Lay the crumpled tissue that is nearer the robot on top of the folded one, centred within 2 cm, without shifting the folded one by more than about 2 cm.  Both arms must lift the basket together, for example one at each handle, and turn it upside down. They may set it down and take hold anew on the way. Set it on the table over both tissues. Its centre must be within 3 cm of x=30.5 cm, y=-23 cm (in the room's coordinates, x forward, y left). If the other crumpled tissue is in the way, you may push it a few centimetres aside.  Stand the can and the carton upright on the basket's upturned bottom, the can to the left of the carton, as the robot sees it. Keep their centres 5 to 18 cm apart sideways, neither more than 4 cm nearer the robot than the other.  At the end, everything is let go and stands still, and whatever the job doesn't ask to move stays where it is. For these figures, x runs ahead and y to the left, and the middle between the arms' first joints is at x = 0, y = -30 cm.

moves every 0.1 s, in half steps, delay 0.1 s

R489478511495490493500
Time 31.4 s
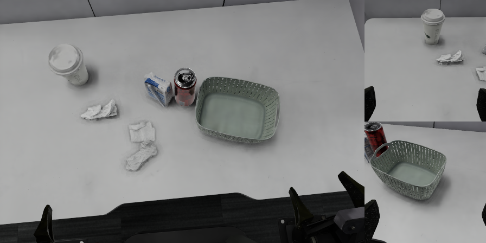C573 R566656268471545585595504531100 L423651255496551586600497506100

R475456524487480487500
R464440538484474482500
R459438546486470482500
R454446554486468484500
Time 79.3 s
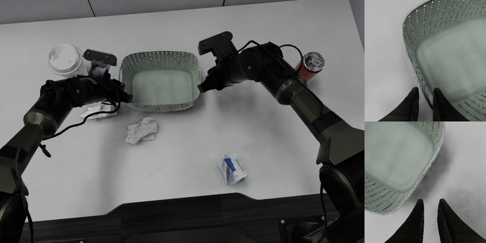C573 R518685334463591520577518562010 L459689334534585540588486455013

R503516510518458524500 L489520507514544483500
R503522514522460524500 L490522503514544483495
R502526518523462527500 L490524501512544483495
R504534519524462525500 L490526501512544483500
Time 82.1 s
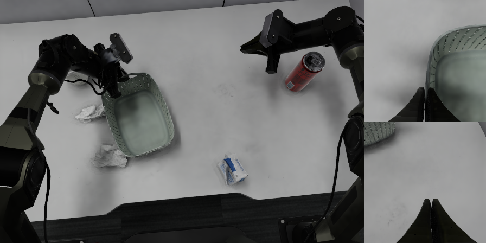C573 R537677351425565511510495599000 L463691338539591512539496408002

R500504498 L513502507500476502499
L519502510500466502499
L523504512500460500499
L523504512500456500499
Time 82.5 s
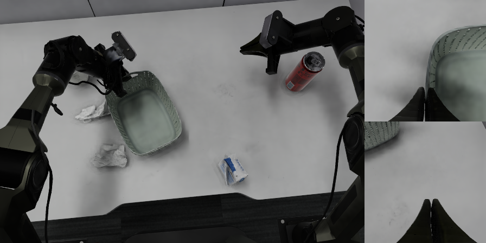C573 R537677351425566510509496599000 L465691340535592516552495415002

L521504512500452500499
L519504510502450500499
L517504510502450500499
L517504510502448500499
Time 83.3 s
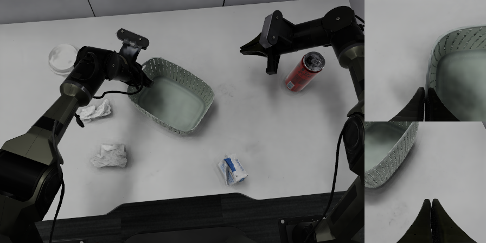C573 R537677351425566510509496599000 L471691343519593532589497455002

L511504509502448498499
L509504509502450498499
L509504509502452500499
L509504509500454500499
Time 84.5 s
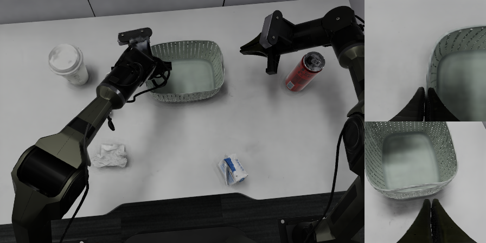C573 R537677351425566510509496599000 L473691346497592538599499512002

L500504500
L500504500
L500504498
L500504498
L500504498
L500504498
hold
L498504498
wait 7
L498502498500500500533
L500502498500500500533
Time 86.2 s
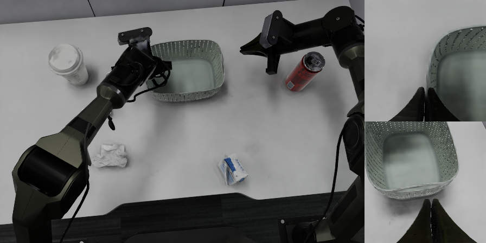C573 R537677351425566510509496599000 L473692346496593537599499512012

L500498502502500500522
L503486506
L503484508
L503484506
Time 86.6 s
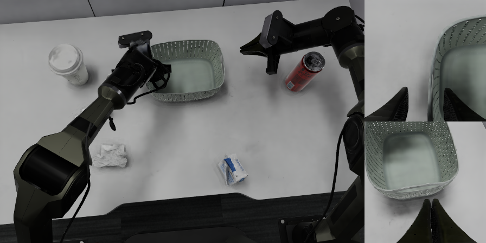C573 R537677351425566510509496599000 L473694345495593536599500513033

L503486506
L504462496
L505442486
L505430472502504500500
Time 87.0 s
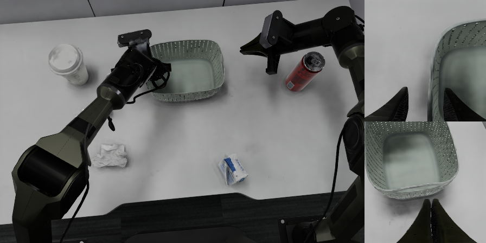C573 R537677351425566510509496600000 L473688345497592538599498513033

L504428464498506502500
L495448453493520505506
L490470445491534507506
L486494440489546507508
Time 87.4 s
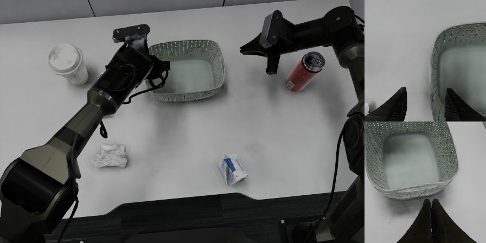C573 R537677351425566510509496600000 L472679338498593537600502501040

L484510442489550507505
L483516450491552507507
L480516456491550505506
L482514456491550505508
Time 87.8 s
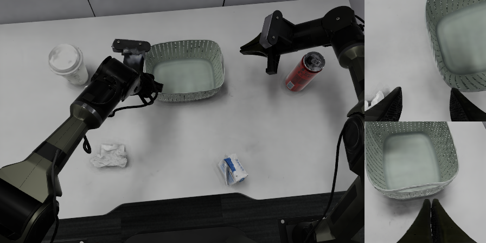C573 R537677351425566510509496600000 L470681329503595532597505477048

L482514456493550505506
L483514454493552505508
L482514456493552505505
L482514456491550505507
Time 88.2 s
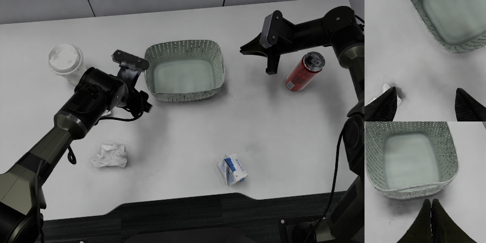C573 R537677351425566510509496600000 L467683321507596525586507450058

L483514454491550505506
L483514454491550505508
L481516452491550505506
L481516450491550505508
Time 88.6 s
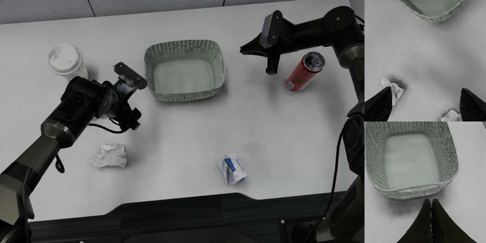C573 R537677351425566510509496600000 L464684314510598519569507428068

L479516448489550505505
L479516448489550505507
L480516446489552507506
L480516444487552507508
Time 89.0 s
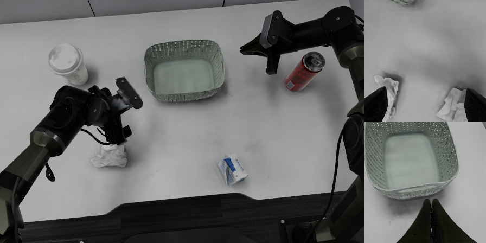C573 R537677351425566510509496600000 L460686307511599513545507411078

L478516441487550507505
L478518441487550507508
L478518441487550507506
L478520443487550507508
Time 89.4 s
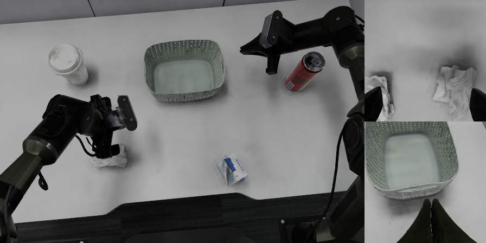C573 R537677351425566510509496600000 L457688298509599506518504402088

L480522446487546507505
L486518458488534503500
L489522469490522501500
L492526477492514501500
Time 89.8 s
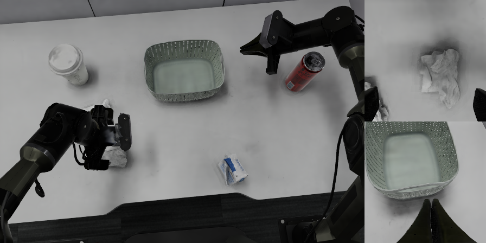C573 R537677351425566510509496600000 L454691292506600500496500400093

L496528481494510501500
L497526486496506500500
L499526490496506500500
L499528490496506500500
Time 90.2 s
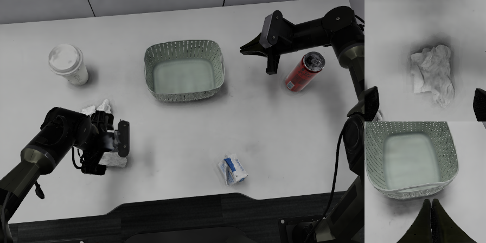C573 R537677351425566510509496600000 L453693290506600499493499400093

L499528490494506499500
L499528488494506499500
L499522490494504499500
L499516492
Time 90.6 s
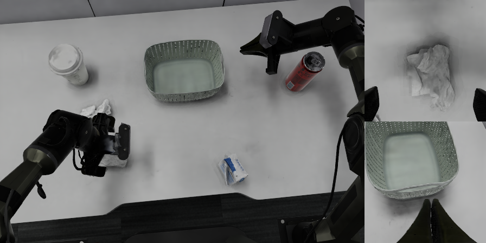C573 R537677351425566510509496600000 L453696289505600498490498401093

L501512494
L501512494
L501512494
L501510494
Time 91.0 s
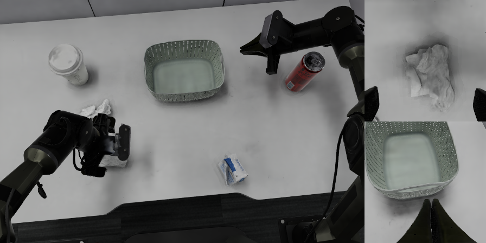C573 R537677351425566510509496600000 L453696289505600497489498401093

L501508494
L500506496
L500504496
hold
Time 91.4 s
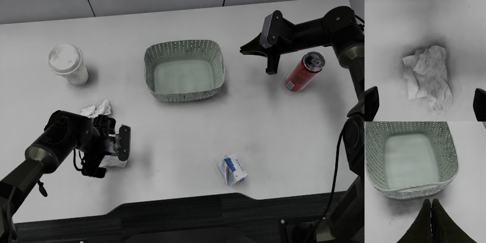C573 R537677351425566510509496600000 L453697288506600496489496401093

hold
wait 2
L506524501
L510544501
L510544501
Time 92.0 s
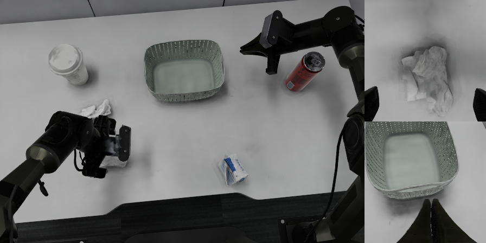C573 R537677351425566510509496600000 L453702288506600495490496401093

L508540501
L510536501
L510534499
L508528499
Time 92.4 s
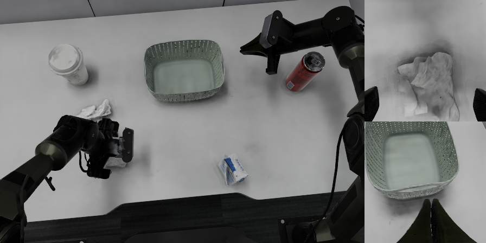C573 R537677351425566510509496600000 L454707289506600495491496401093

L508524499
L506520499
L506518499
L506518497
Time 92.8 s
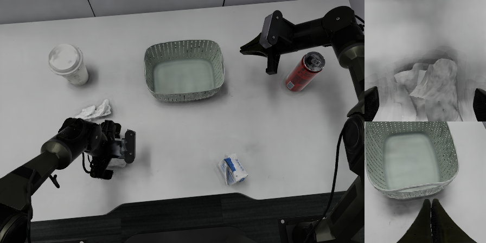C573 R537677351425566510509496600000 L454711289506600496491496400093

L506518497
L506514497
L506508499500502500495
L506504499500502500495
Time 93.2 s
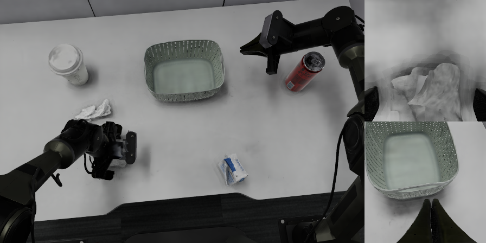C573 R537677351425566510509496600000 L454713289506600496491497400091

L504504496500502500492
L505502494498502502492
L505502492498502502492
L503502494498502502492
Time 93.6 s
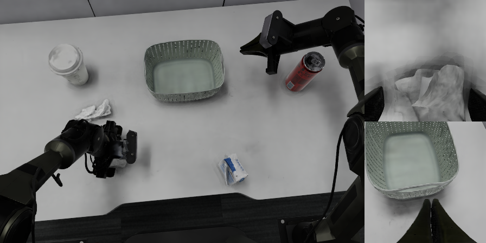C573 R537677351425566510509496600000 L455713289506600497490498400080

L500502496498502502492
L498502496498500502492
L498502496498500502492
L498502496498500502492
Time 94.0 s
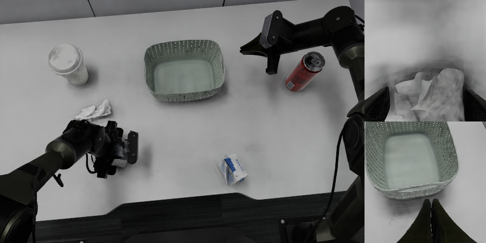C573 R537677351425566510509496600000 L455713289506600498490498401068

L496502496498500502492
L496502496498500500492
L496502496498500500492
L496502496498502500492
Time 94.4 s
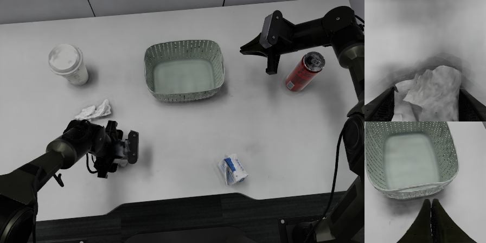C573 R537677351425566510509496600000 L455713290506600498490498400057

L496502496498502502492
L496502496498500502495
L496502496498500500495
L496502496498500500506
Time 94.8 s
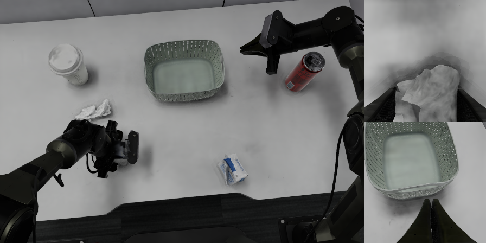C573 R537677351425566510509496600000 L455713290506600498490498401056

L496502496
L496500496
L496500496
L496500496
L498502496
L498500496
L498500496
L504498498
L510492503
L521490514500494500500
L533490530500490500500
L553490548504486500500
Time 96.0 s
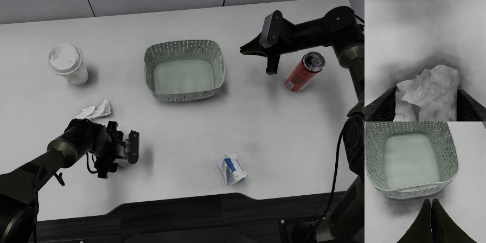C573 R537677351425566510509496600000 L457713290505600494493494400056

L564488561506484499500
L569490570508484499500
L571490572508484497500
L566490565508484497500
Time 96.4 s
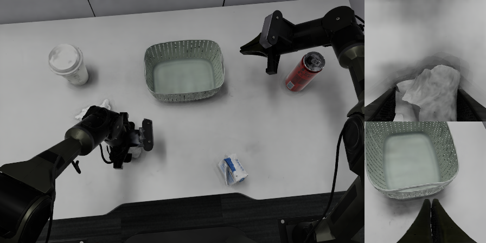C573 R537677351425566510509496600000 L467713298505600494501494400056

L560492559508486497500
L545496547508490497500
L536498538508492497500
L525498529508496497521
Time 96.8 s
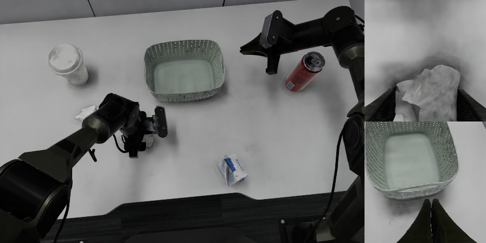C573 R537677351425566510509496600000 L472713303505600495506494400056

L518498522506498497521
L514498520506498499512
L512498519506498499500
L512498519506498497500
